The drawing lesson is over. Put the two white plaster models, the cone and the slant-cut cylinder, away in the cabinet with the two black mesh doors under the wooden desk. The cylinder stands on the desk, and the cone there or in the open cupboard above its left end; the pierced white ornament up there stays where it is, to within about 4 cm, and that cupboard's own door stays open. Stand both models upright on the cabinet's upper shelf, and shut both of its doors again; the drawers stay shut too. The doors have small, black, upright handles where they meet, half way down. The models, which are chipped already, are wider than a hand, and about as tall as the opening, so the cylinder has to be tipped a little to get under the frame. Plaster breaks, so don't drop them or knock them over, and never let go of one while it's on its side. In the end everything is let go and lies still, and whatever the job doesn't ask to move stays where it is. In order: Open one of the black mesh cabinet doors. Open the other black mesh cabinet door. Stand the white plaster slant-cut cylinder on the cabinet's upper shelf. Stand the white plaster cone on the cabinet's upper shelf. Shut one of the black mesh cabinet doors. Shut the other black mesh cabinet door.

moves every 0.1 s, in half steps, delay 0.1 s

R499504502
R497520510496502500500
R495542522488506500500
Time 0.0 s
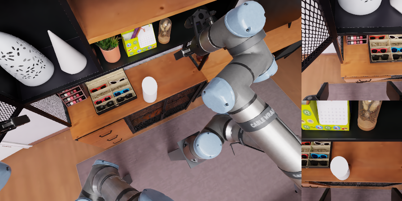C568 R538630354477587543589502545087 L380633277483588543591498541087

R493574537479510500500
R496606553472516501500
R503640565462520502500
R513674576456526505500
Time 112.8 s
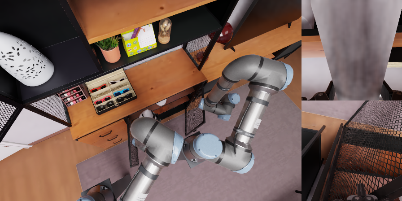C568 R619796370473590536421501439000 L493758330465530589407500464070

R454500500506500506500 L504544500498498499490
R452502501506500506500 L504548500
R449502502506500506500 L506550501
R448502503506500506500 L505550503500496500490
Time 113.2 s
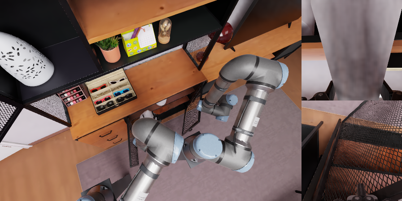C568 R614796370472588538421501439000 L494763330465531588407500463070

R448500503506500506500 L505550503
R458500502506500506500 L504540502
R459500505506500506500 L504540502
R458500506506500506500 L502542501499496502490
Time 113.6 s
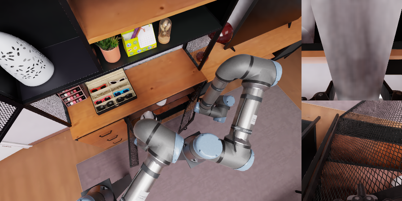C568 R608796371470586541421501439000 L495768330464531588408500462070

R456500510506500506500 L504546502
R452500512506498506500 L504548502
R452500512506498506500 L504550502
R451500514506498506500 L504550502498496499490
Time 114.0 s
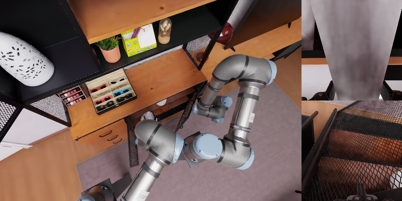C568 R603796372468585543421501439000 L495773331463531588408500461070

R451502514506500506500 L504550502
R460502510504500505500 L502540501
R461500513506500506500 L502540501500496500490
R462500516506500506500 L501542503
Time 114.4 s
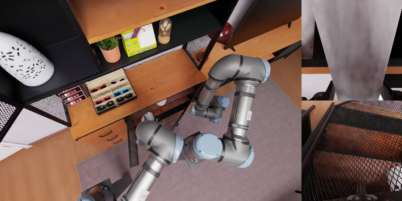C568 R598796374466583545421501439000 L496779331462531587409500460070

R458500518508500507500 L501544503499496502490
R456500522508500507500 L501546503
R453500522508500507500 L501548503499496502490
R453500522508500507500 L501550503
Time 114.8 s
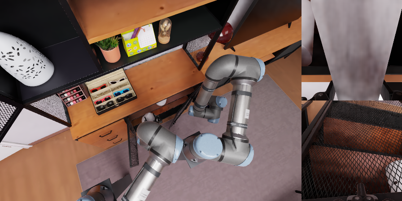C568 R593796376464581547421501439000 L496783332460531587409500458070

R453498522508500507500 L501550503499494502490
R463500518506500506500 L501542503
R465498517506500506500 L501542503
R467500518508500507500 L501544503500496500490
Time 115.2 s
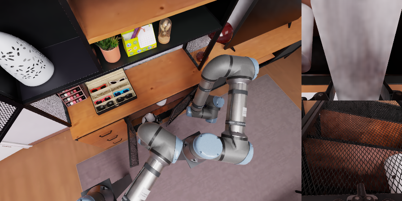C568 R588795379462578550421501439000 L497789333459531586410500457070

R467498518508500507500 L501546503
R466498520508500507500 L501550503500496500490
R466498520508500507500 L501550503
R466498520508498507500 L501550503499494502490
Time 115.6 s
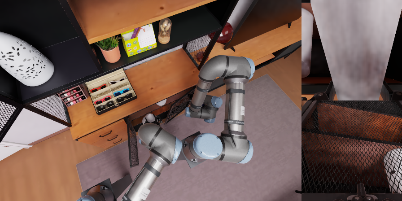C568 R584795381461576552421500439000 L497794333458531585411500455070

R469500519508498507500 L501548503
R475500516506498506500 L501540503
R482500513 L502536501
R485500510 L500534500498496499490
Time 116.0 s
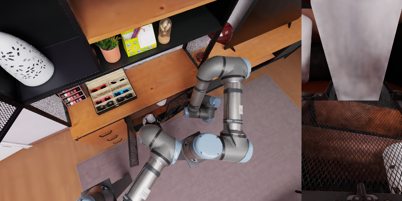C568 R581795383458573554421500439000 L498799334456530584411500454070

R491500509 L500532500
R491500509 L500532500
R493500508 L500530500
R493500508 L500528500
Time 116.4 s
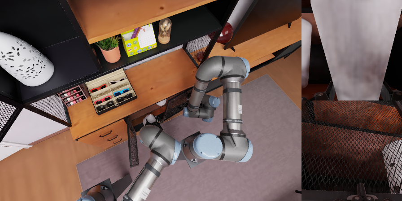C568 R579795385458572555421500439000 L498802334455531584412500453070

R496502507 L500526500499498502490
R496502507 L498524499
R496500507 L498522499
R497500505 L498520499
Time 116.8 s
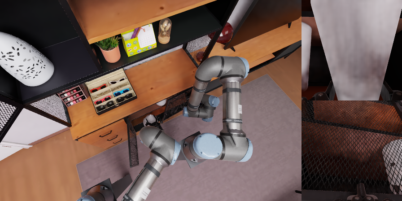C568 R579795385458572555421500439000 L498805335454531583412500452070

R497500505 L498518499500498500490
R497500505 L498516499
R497500505 L498516499
R497498505 L498514499
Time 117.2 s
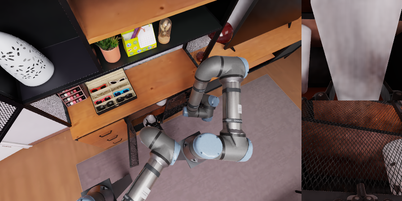C568 R578795386458572555421500439000 L498807335454531583413500452070

R498498504 L498514499
R498498504 L498512499
L498512499
L498512499499498502490
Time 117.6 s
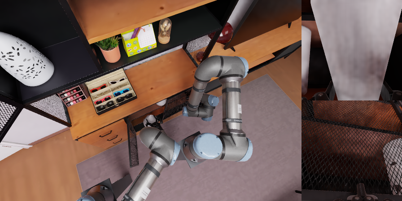C568 R578795387458572555421500439000 L498808335454531583413501451070

R499500502 L498512499
L498512499
R499500502 L499512497
L497512496
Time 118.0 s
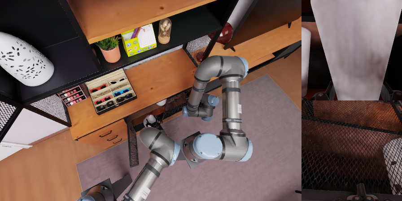C568 R578795387458572555421500439000 L498809335453531583413500451070

R499500502 L497512496
L496510498
L496508498
L496506498
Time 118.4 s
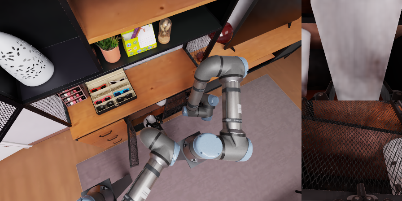C568 R578795387458572555421500439000 L498810335453531583413500451070

L496506498
L496504498
L498504499
hold
hold
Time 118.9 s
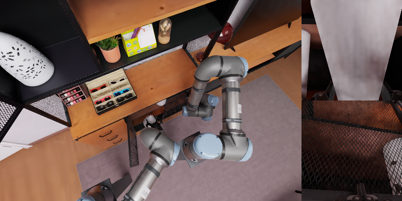C568 R578795387458572555421500439000 L498811335453531583413500451070

hold
R498500504
R497500505
R497500505
R496500507
R496500507
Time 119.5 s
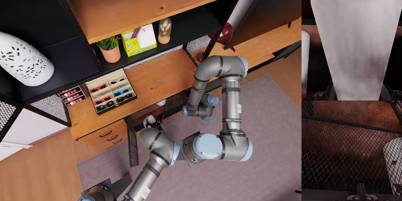C568 R577795387458572555421500439000 L498811335453531583413500451070

R498500508
R499500506
R499500506
R500500500
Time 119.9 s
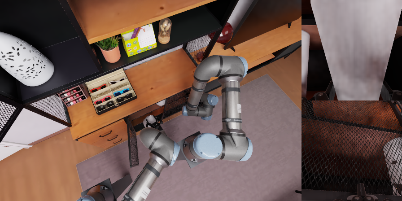C568 R577795388458572554421500439000 L498811335453531583413500451070

hold
R501498498
R502498496
R501498494
R502498492
R501500494
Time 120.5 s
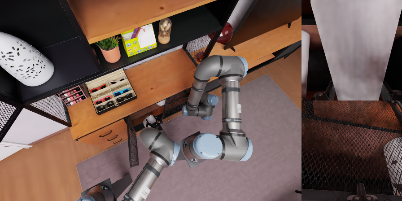C568 R577795388458572555421500439000 L498811335453531583413500451070

R501502494
R501502494
R500502496
R506500489 L494502511
R512496486 L488502521
R518492485 L485504531
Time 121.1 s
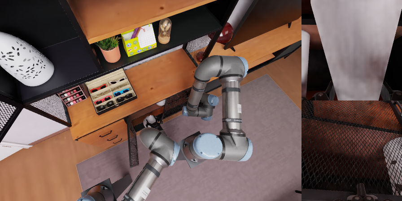C568 R578795387458572555421500439000 L498811335453531583413500451070

R521488482 L480506537
R523484483 L478510540
R525484484 L475510541
R525482484 L475510541
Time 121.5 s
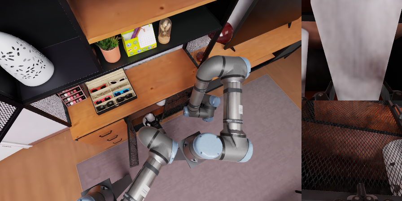C568 R580794385458572555421500439000 L496811340453531583413500451070

R520486488 L479510534
R522484489500500500514 L479510534
R524482490 L481512535
R528478490 L480514537
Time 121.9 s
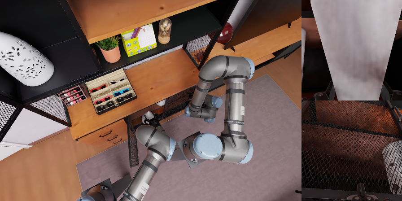C568 R583792383458572555421500439000 L494812344453531583413500451070

R531476490 L478514540
R532476488500500500495 L478516540
R529478489500500500490 L477516538
R530476491 L477514538
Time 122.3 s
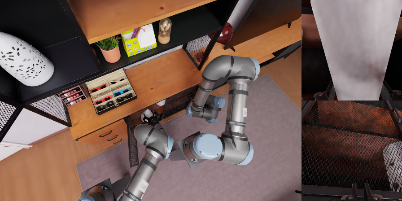C568 R586790381457572554421500439014 L492813349453531583413500451070

R528476495 L477510538
R529474498500500500506 L476508539
R529474498500500500509 L475506541
R529472498500500500509 L476506544
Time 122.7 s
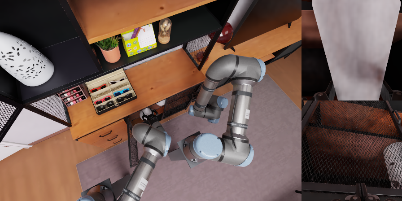C568 R590787380457572554421500439004 L489813354453531583413500451070

R530472499500500500509 L476506544
R523478499 L481506535
R524476502500500500513 L480506532
R525476505500500500513 L479506534
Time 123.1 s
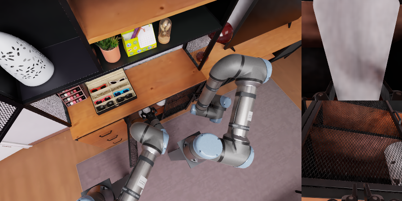C568 R593785380457572554421500439013 L487813359453531583413500451070

R526474507500500500513 L478506536
R527472508500500500513 L476506539
R527470508 L477506542
R529468509 L477506542
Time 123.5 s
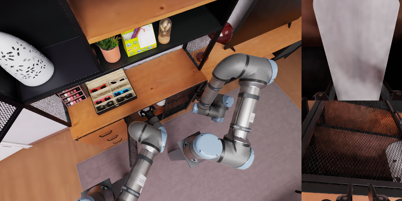C568 R596782380457573554421499439026 L484813364453531583413500451070

R523474508 L482504533
R525472509500500500513 L481506531
R526472507500500500513 L482506529
R527470508500500500513 L482506529
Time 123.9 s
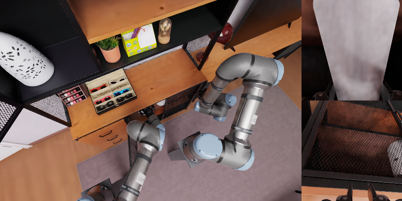C568 R599779381457573554421499439026 L482813369453531583413500451070

R527470508501500498513 L482506529
R527470508503500499505 L483506527
R525472509 L484506525
R523476508 L486506522
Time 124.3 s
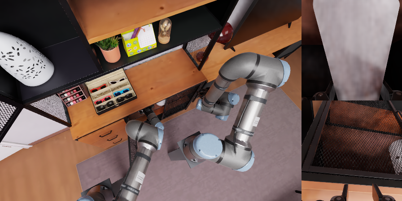C568 R602776381458573554421500439039 L480813372453531583413500451070

R520478509500500500513 L490508515
R518480508500500500513 L492508510
R518480508500500500513 L495510504
R517482507500500500513 L497510501
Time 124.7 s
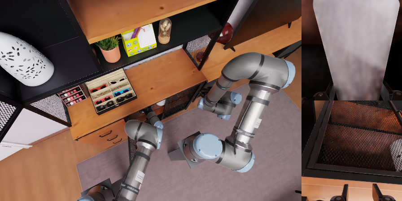C568 R605773382457572554421500439043 L479814375453531583413500451070

R517482507 L498510499
R514484508 L498508499
R512484507 L496508498
R512486507 L496508498
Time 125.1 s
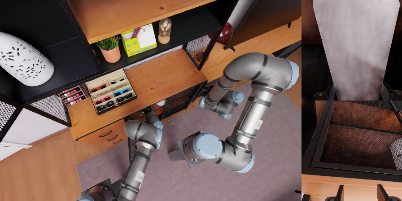C568 R606771382457573554421499439052 L479814375453530583413500451070

R511488506 L496510498
R511488506 L496510498
R508490507 L499508497
R508490507 L499506497
